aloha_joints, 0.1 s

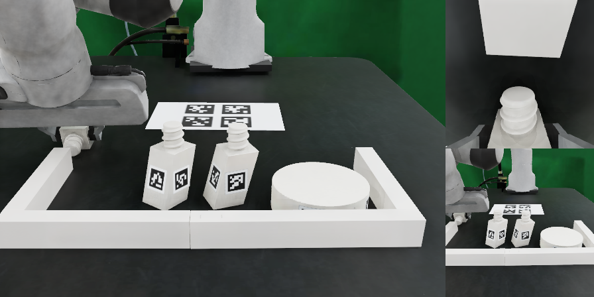R joints -11 41 -13 -111 -5 119 25, 436 -232 23, -56 0 -83, 1 -100 0, 34. Camera 1058 -64 261, -92 4 -39, 5 100 0
[-0.189, 0.719, -0.229, -1.933, -0.084, 2.079, 0.431, 0.44]

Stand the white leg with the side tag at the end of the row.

[-0.232, 0.619, -0.201, -2.033, -0.051, 2.191, 0.328, 0.31]
